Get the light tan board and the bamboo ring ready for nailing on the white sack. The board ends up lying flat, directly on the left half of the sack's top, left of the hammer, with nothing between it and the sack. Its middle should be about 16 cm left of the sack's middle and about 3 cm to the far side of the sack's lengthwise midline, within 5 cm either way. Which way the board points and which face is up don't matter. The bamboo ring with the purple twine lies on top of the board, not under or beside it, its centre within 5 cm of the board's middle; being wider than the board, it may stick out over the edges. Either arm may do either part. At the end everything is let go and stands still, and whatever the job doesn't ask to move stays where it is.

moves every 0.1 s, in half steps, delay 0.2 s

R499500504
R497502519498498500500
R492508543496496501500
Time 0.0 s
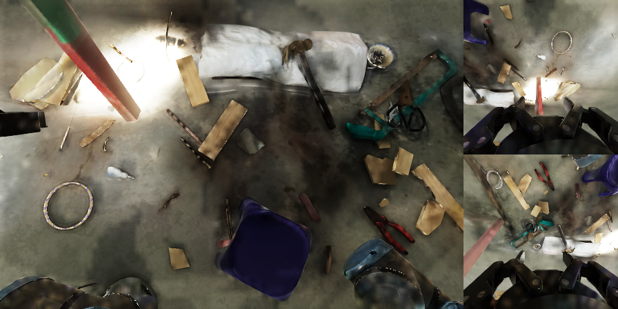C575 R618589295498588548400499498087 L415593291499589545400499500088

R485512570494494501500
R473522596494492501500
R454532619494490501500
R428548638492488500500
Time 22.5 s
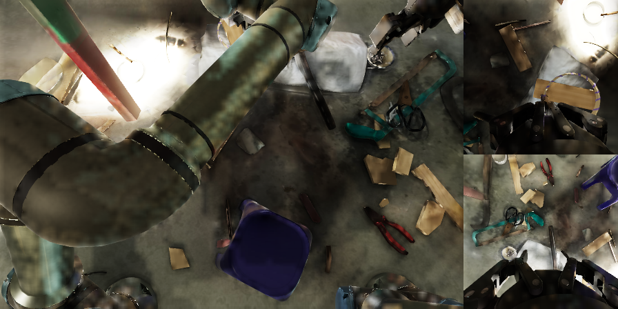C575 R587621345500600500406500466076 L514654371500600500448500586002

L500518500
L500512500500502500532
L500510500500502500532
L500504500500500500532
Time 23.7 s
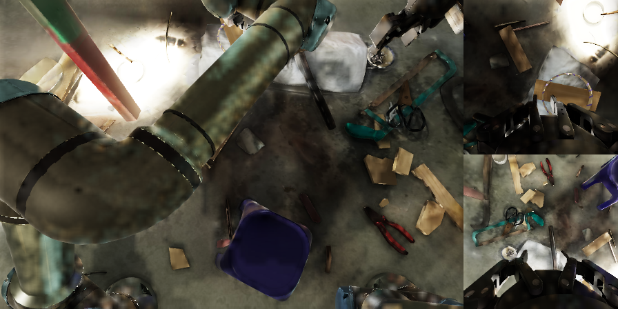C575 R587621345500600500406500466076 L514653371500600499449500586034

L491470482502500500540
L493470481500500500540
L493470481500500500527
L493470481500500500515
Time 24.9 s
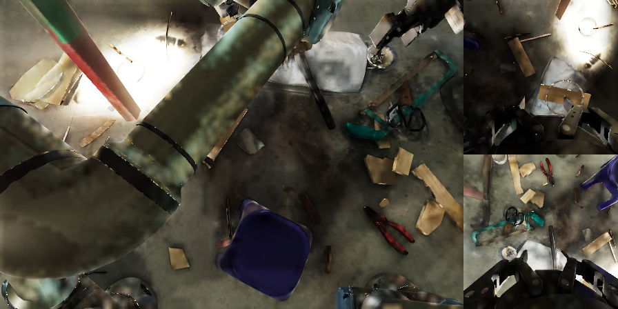C575 R587621345500600500406500466076 L511641365500600500449500586087

hold
hold
hold
hold
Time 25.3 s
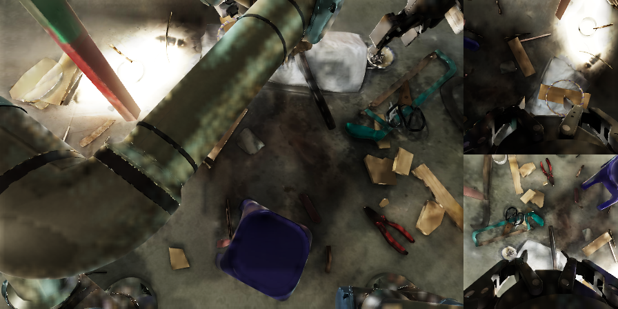C575 R587621345500600500406500466076 L511641365500600500449500586087

hold
hold
hold
hold
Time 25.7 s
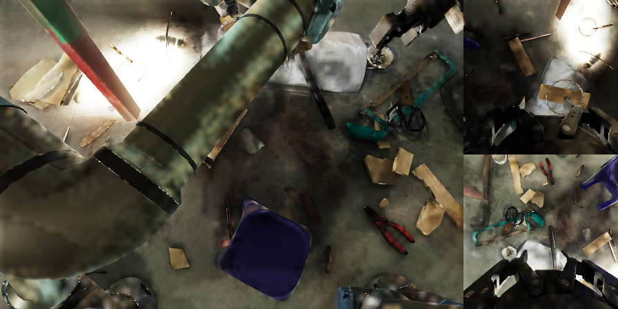C575 R587621345500600500406500466076 L511641364500600500449500586087

hold
hold
hold
hold
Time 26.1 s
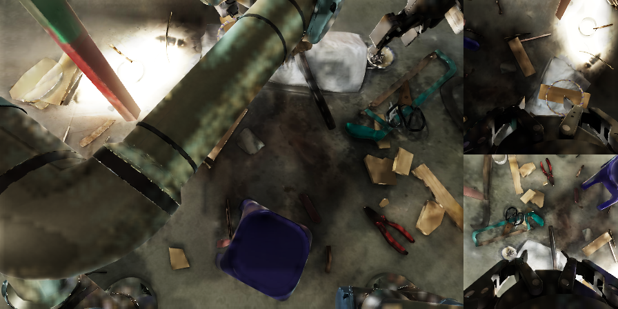C575 R587621345500600500406500466076 L511641364500600500449500586087

done
